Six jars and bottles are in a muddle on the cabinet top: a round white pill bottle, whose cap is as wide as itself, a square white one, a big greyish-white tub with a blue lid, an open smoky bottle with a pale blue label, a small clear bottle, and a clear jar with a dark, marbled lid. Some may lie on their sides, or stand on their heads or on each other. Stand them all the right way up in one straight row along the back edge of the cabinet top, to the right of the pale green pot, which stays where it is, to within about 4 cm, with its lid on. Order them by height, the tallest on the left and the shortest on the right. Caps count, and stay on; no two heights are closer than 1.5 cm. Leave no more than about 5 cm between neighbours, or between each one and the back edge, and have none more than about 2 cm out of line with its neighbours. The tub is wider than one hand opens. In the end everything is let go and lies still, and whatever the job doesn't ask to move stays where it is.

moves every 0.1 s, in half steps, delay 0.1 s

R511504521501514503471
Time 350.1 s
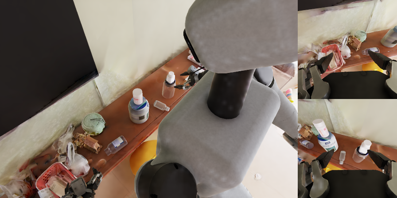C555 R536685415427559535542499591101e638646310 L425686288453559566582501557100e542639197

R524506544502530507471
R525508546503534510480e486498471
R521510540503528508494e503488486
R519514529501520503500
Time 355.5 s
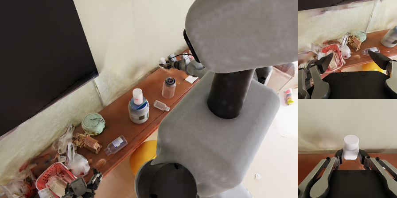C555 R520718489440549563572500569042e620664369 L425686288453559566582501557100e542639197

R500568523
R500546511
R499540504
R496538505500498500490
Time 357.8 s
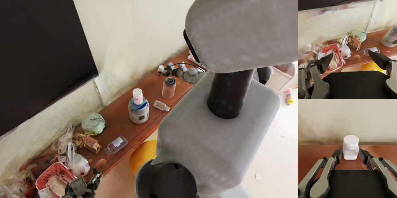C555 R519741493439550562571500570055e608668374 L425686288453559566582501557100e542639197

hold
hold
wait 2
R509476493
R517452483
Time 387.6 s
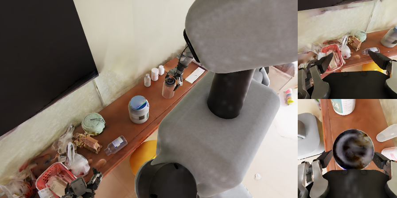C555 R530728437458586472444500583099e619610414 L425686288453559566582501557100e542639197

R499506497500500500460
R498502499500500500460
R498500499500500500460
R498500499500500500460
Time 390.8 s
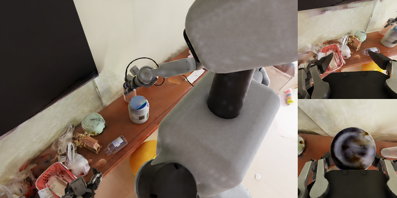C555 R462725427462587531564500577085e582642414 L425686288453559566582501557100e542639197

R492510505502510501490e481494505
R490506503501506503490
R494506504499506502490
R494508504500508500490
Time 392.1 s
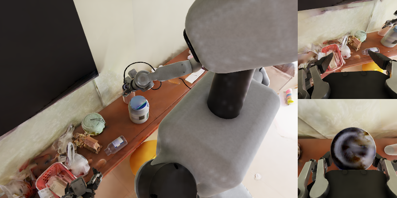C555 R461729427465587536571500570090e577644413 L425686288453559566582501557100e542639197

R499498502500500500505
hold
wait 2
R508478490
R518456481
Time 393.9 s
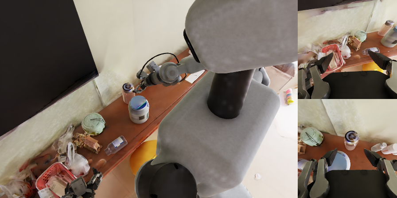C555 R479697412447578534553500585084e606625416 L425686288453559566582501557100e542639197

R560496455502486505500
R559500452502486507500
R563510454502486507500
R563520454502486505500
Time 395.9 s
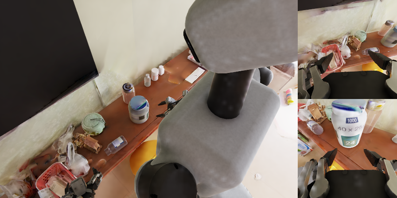C555 R508728390420560511514500599084e625617407 L425686288453559566582501557100e542639197

R494518500499498502500
R494514498499498502500
R496512500501498503500
R494512498
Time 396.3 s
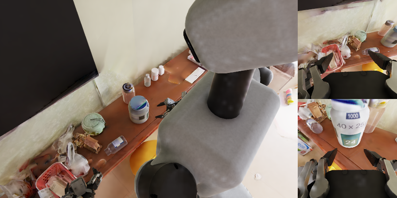C555 R506731390419558510513500599084e624620407 L425686288453559566582501557100e542639197

R496514499499496502500
R497510497
R499506502
hold
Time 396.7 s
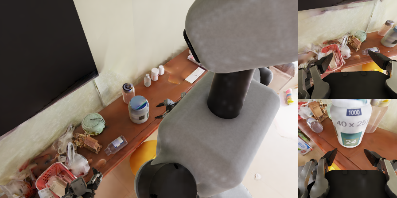C555 R505733390419557509511500599084e623623407 L425686288453559566582501557100e542639197

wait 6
R480514501
R460528504
R450532506
R450532513
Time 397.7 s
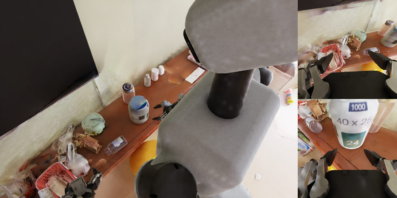C555 R500737389418557508510501599084e621628407 L425686288453559566582501557100e542639197

R459530512
R466526510
R468514505
R462504498501504498500
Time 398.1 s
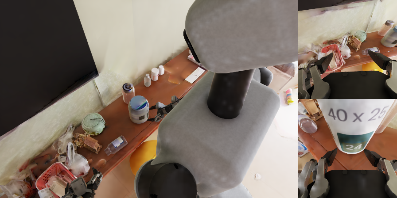C555 R492742390418557508510501599084e615636406 L425686288453559566582501557100e542639197

R451498494500506500500
R439496487499506502500e479542483
R433494491e475546482
R432494497501506503500
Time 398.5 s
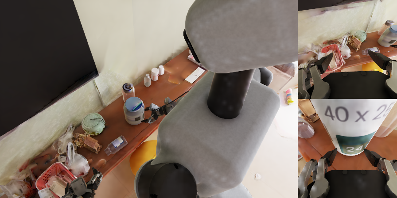C555 R482743388419558511514501599084e611642404 L425686288453559566582501557100e542639197

R433496506502508501500
R432498508500506500500
R433496517500506500500
R433496523502506501500
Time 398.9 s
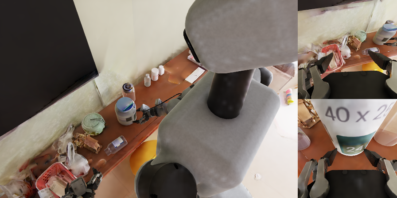C555 R469743388420558514517501598084e604650402 L425686288453559566582501557100e542639197

R461496517
R467498519502504501500e485518490
R466502521500504500500e481520488
R463498524500506500500
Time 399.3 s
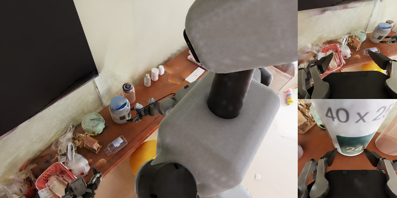C555 R460742391420557516520500598084e598654401 L425686288453559566582501557100e542639197

R480500518
R483498515
R483500515
R481498516500504500500
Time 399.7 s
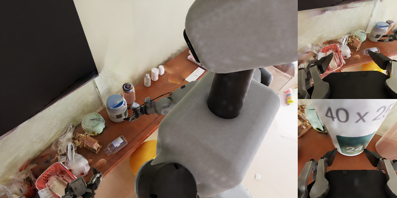C555 R455742393420558517521500598084e595656400 L425686288453559566582501557100e542639197

R483498515
R486498514
R489498513
R489498513
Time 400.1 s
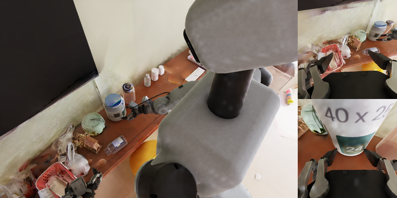C555 R452742395420558518523500597084e592657400 L425686288453559566582501557100e542639197

R489498513
R492498510
R495498507
R498498506
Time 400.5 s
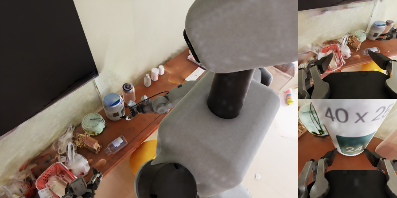C555 R450742396420558518523500597084e591658400 L425686288453559566582501557100e542639197

R498498506
R498498506
R499498504
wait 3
R521484495
R540470490
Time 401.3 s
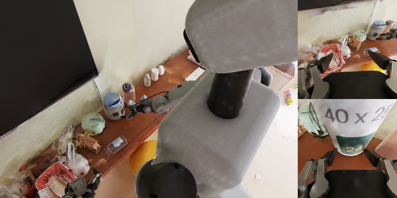C555 R451741397420558519523500597084e592657400 L425686288453559566582501557100e542639197

R551464473500492496500
R549464457497484492500
R537464444497476490510
R527468435499470487510
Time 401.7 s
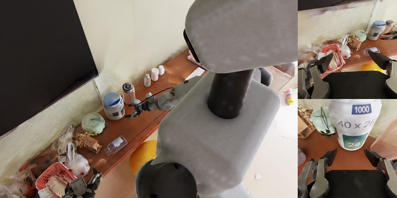C555 R459735392422561513517500599085e599651403 L425686288453559566582501557100e542639197

R512470430499470487507
R503472431499470487500e496490509
R497480426499470487500e485500505
R489482429500472489500
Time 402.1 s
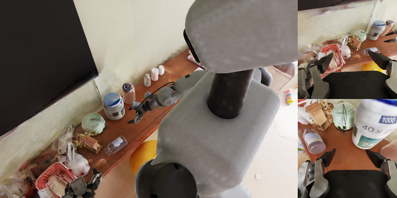C555 R462730379428569497495500600093e599646407 L425686288453559566582501557100e542639197

R484484425501470487500
R484488425503470486500
R481488428502470488500
R481490426502470488500
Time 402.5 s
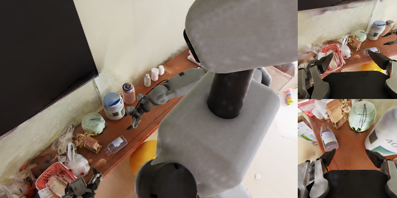C555 R459727365437576483475500597093e590647409 L425686288453559566582501557100e542639197

R481494433505472487500e418484524
R481494433505472487500e409476525
R491498462505482493500
R493502467504484495500
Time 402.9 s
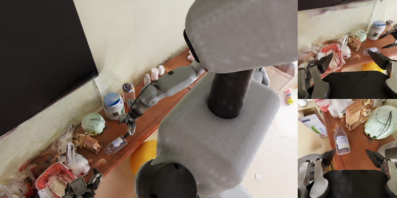C555 R455725351447581474457500590093e575644413 L425686288453559566582501557100e542639197

R496510460504482491500e437476514
R489504457503482493500e423464517
R495504481506488496500
R499514487504490495500
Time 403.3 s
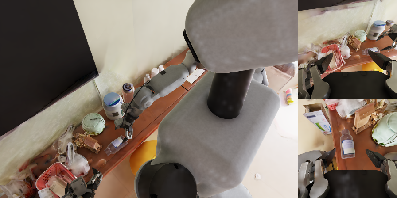C555 R453725344453583471447500585093e563640415 L425686288453559566582501557100e542639197

R500520483502490494500
R497518486504492495500e451466509
R500516489504492495500e450458513
R500512496503492497500
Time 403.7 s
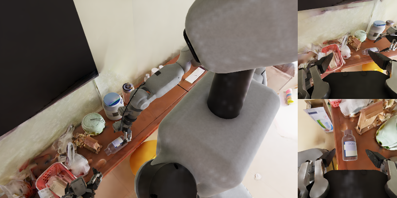C555 R451727341457585470442500582093e556637416 L425686288453559566582501557100e542639197

R502514494501494496500
R502514490501494496500e464472503
R500512489501494496500e455462504
R501510498504494500500
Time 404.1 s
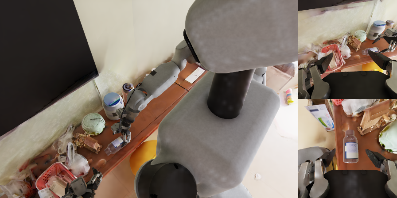C555 R451729339460586468439501579093e549632416 L425686288453559566582501557100e542639197

R504508501
R505508498e491492501
R503504497e491492501
R504504500
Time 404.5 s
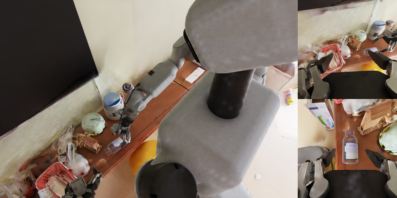C555 R450729339460587469438499578093e546629417 L425686288453559566582501557100e542639197

R504504500
R505504498
R505504498
R504504500
hold
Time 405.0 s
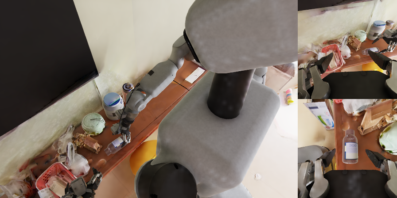C555 R451730339461587469437499578093e545629417 L425686288453559566582501557100e542639197

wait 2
R495520496
R488540493
R487550490
R486548492e462500483
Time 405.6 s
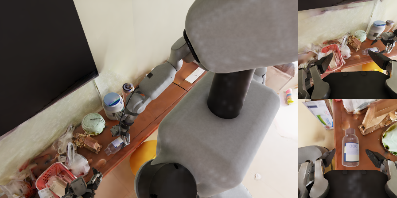C555 R449735338461587469437499578093e543630415 L425686288453559566582501557100e542639197

R490538494e462492487
R491530501
R491520501
R494516498
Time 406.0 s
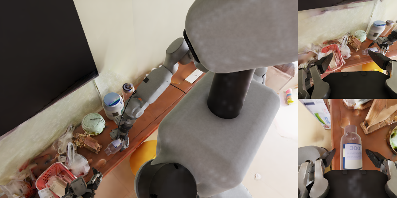C555 R447742336461587469437500578093e538631412 L425686288453559566582501557100e542639197

R497508497498500499460e486492497
R500502500498500499460e489488500
R497498503502500501460
R497500501502500501460
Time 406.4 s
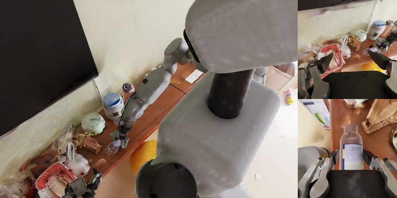C555 R447743336461587468437500578064e536630412 L425686288453559566582501557100e542639197

R500500500500500500460
R500500500500500500460
R500500500500500500460
R501480503500506500490
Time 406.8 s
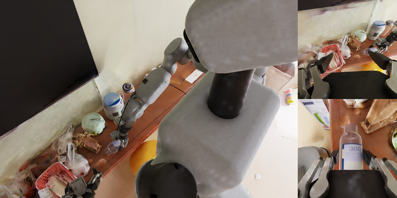C555 R447743336461587469438500578063e537630412 L425686288453559566582501557100e542639197

R504460506500510500490
R514450520499522502490
R525454535499532502490
R540470541498534499490e554486527
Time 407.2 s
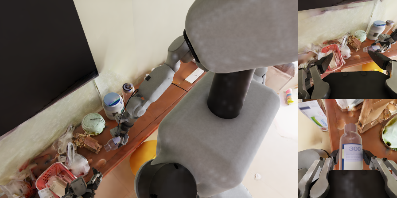C555 R449737341457587475448499585063e542629415 L425686288453559566582501557100e542639197

R542478540497534501490e549484523
R541486548499534502490
R545492550500534500490
R545494545498534499490
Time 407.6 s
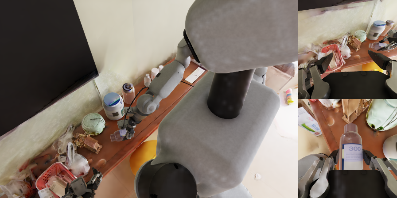C555 R457734351452587487472499596063e554628419 L425686288453559566582501557100e542639197

R542494546497536501490
R541496548499536502490
R544498547497534501490
R542496546497536501490
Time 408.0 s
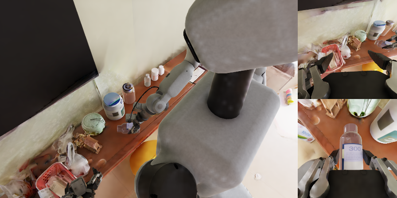C555 R466733362450587499497500600063e566631420 L425686288453559566582501557100e542639197

R542498553500536500490
R541496548500534500490
R542498553500536500490
R543498551497536501490e553514491
